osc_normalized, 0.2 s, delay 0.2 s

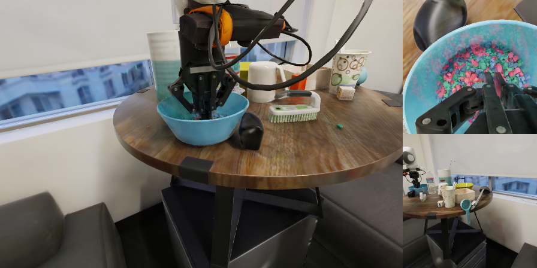R 487 294 30, -2 3 -100, 15 99 2, 5. Camera 197 490 193, 74 -48 -47, -57 -82 -6

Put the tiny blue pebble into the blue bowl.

[0.000, 0.000, 0.000, -0.004, -0.006, 0.005, 1.00]
